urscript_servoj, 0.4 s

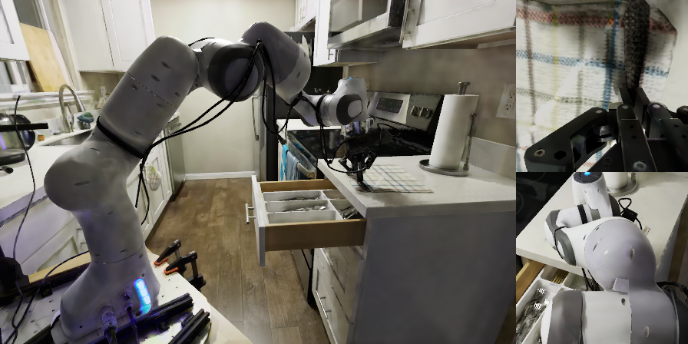R joints -34 41 20 -80 -21 129 -51, 725 -269 23, 14 -15 -98, -68 71 -20, 9. Camera -139 -565 362, 69 63 -35, 67 -74 -2
servoj([-0.5964, 0.7084, 0.3472, -1.4026, -0.3698, 2.2550, -0.8899])
rq_move(228)

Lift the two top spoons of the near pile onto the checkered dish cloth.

servoj([-0.6003, 0.7115, 0.3515, -1.3980, -0.3697, 2.2593, -0.9004])
rq_move(247)
